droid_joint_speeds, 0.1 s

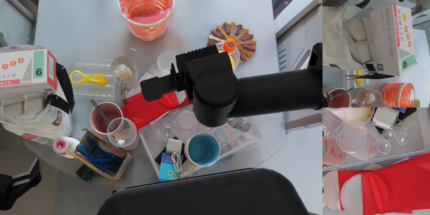R joints -62 -31 94 -117 23 81 84, 352 -98 152, -5 -7 -100, 99 12 -6, 65. L joints 61 13 43 -158 29 46 -24, 250 337 258, 77 -20 -60, -25 -97 0, 107. Camera 159 20 898, 23 -3 -97, -14 -99 0

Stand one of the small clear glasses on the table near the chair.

[-0.06, -0.11, 0.05, -0.17, 0.03, 0.23, 0.07, 0.40, 0.00, 0.00, 0.00, 0.00, 0.00, 0.00, 0.00, 0.00]
